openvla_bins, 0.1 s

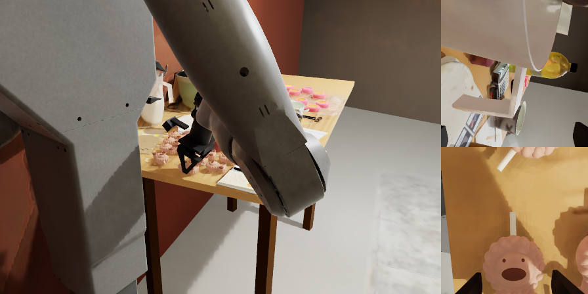R -83 51 1022, -30 80 52, 46 -35 81, 48. L -199 -207 1234, 58 3 81, 21 -97 -12, 89. Camera 475, 1 -92 -40

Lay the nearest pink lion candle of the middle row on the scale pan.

126 129 128 128 128 129 123 128 128 128 128 128 128 253
